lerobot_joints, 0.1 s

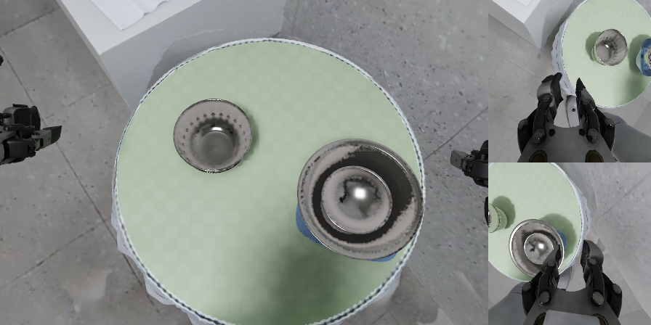R joints -15 -32 50 -103 -14 24 88, 505 -277 188, 52 24 -82, 23 -96 -13, 39. L joints 117 -6 -148 -122 -12 22 -67, 413 338 218, 61 -23 -76, -15 -97 18, 24. Camera 242 11 715, 34 7 -94, 20 -98 0
{"right_j1.pos": -14.8, "right_j2.pos": -31.8, "right_j3.pos": 50.1, "right_j4.pos": -102.9, "right_j5.pos": -14.3, "right_j6.pos": 24.5, "right_j7.pos": 87.6, "right_grip.pos": 32, "left_j1.pos": 117.4, "left_j2.pos": -5.7, "left_j3.pos": -147.8, "left_j4.pos": -122.4, "left_j5.pos": -12.4, "left_j6.pos": 22.3, "left_j7.pos": -66.9, "left_grip.pos": 20}

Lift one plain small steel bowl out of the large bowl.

{"right_j1.pos": -7.6, "right_j2.pos": -30.9, "right_j3.pos": 40.8, "right_j4.pos": -102.3, "right_j5.pos": -9.5, "right_j6.pos": 28.4, "right_j7.pos": 87.7, "right_grip.pos": 31, "left_j1.pos": 119.4, "left_j2.pos": 4.1, "left_j3.pos": -145.0, "left_j4.pos": -120.4, "left_j5.pos": -19.3, "left_j6.pos": 30.3, "left_j7.pos": -61.6, "left_grip.pos": 18}
